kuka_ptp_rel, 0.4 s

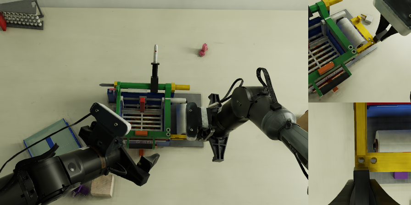R joints 21 94 -54 18 51 -81, 261 -149 90, 0 25 -97, 100 -2 0, 14. L joints -61 69 -47 9 27 -30, 192 19 226, 46 -56 -69, -62 -76 21, 99. Camera 3 2 849, 42 -3 -91, 0 -100 4

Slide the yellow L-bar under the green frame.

R: PTP_REL {A1 1.92, A2 0.83, A3 -1.18, A4 -0.23, A5 -0.15, A6 2.11}
R: GRIP(8.8)
L: GRIP(99.4)
